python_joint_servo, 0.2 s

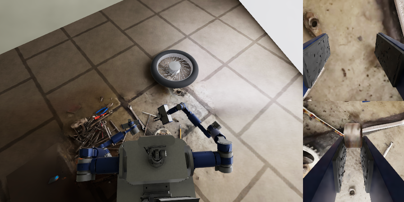R joints -55 79 48 -65 63 68 -85, 441 -41 205, 2 60 -80, 95 24 21, 15. L joints -101 -93 147 -72 13 76 -75, 450 201 79, 33 12 -94, 27 -96 -3, 52. Camera -140 31 1600, 49 -3 -87, -6 -100 0
right.servo_j([-0.965, 1.377, 0.836, -1.129, 1.094, 1.186, -1.475])
right.gripper.move(0.015)
left.servo_j([-1.759, -1.626, 2.558, -1.260, 0.225, 1.327, -1.303])
left.gripper.move(0.052)

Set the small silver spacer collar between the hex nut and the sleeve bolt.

right.gripper.move(0.000)
left.servo_j([-1.752, -1.611, 2.556, -1.217, 0.259, 1.315, -1.471])
